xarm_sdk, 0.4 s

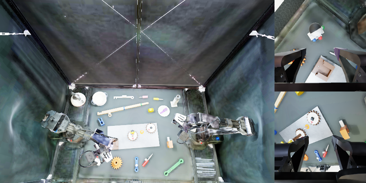R 23 -252 279, 8 34 -94, -43 -84 -34, 46. L -147 233 163, -17 38 -91, 80 59 10, 61. Camera -232 12 1256, 45 -1 -90, 1 -100 2
right.set_servo_cartesian([23.4, -252.5, 278.7, -159.9, 4.4, -25.5])
right.set_gripper_position(641)
left.set_servo_cartesian([-147.4, 232.5, 162.8, 173.9, -23.9, 128.8])
left.set_gripper_position(850)

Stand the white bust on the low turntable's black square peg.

right.set_servo_cartesian([19.7, -260.8, 269.0, -160.2, 6.7, -27.0])
right.set_gripper_position(651)
left.set_servo_cartesian([-181.2, 260.5, 115.0, 178.7, -30.6, 110.5])
